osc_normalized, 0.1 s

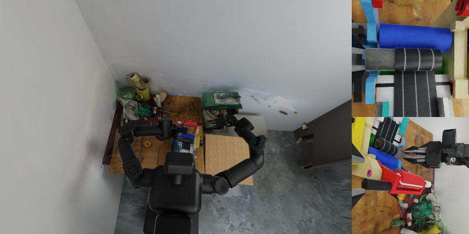R 470 -225 271, -5 87 -50, 100 7 2, 36. L 379 25 173, -3 -27 -96, -100 8 1, 16. Camera -85 14 1424, 47 2 -88, 9 -100 2

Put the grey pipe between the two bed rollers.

[0.012, 0.008, -0.007, 0.007, 0.035, -0.038, 0.32, -0.003, -0.019, 0.000, 0.000, 0.000, 0.000, 0.70]
